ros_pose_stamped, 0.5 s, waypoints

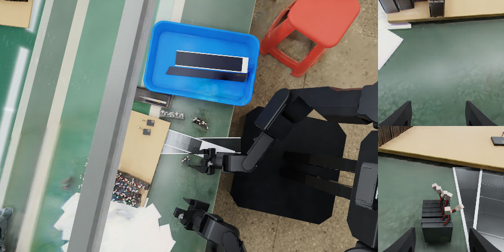R 461 59 23, 92 15 -37, 16 -99 0, 45. L 457 224 104, 63 -12 -77, -18 -98 1, 45. Camera 481 -10 1133, 2 -5 -100, -98 -21 0
right_pose: {position: {x: 0.4608, y: 0.0593, z: 0.0229}, orientation: {x: -0.824, y: -0.069, z: -0.560, w: 0.044}}
right_gripper: {position: 0.0448}
left_pose: {position: {x: 0.4567, y: 0.2235, z: 0.1044}, orientation: {x: 0.936, y: -0.085, z: 0.339, w: 0.035}}
left_gripper: {position: 0.0446}

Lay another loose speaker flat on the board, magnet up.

right_pose: {position: {x: 0.4605, y: 0.0608, z: 0.0241}, orientation: {x: -0.824, y: -0.070, z: -0.560, w: 0.051}}
right_gripper: {position: 0.0192}
left_pose: {position: {x: 0.4568, y: 0.2237, z: 0.1045}, orientation: {x: 0.936, y: -0.085, z: 0.339, w: 0.035}}
left_gripper: {position: 0.0447}
